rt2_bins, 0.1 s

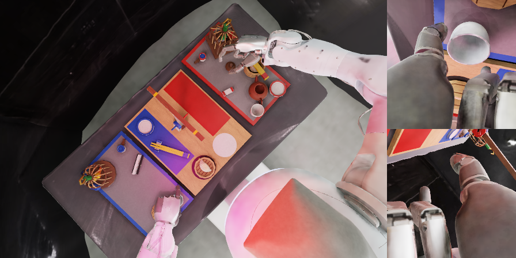R 524 -273 151, 9 76 -64, -99 11 -1, 48, tips -52 -66 200, -49 -124 201, -25 -78 96, -5 -80 91, 13 -87 81. L 278 242 59, 0 0 -100, 82 -57 0, 72, tips -56 55 199, -57 141 199, -27 76 99, -5 79 94, 13 84 84. Camera 381 40 1010, 6 -6 -100, -69 -73 0

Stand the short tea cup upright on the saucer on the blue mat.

0 128 128 128 128 128 128 121 128 128 128 128 128 128 128 128 128 128 128 128 128 128 128 128 128 125 128 128 128 66 128 128 128 128 128 128 128 128 128 128 128 128 128 128 128
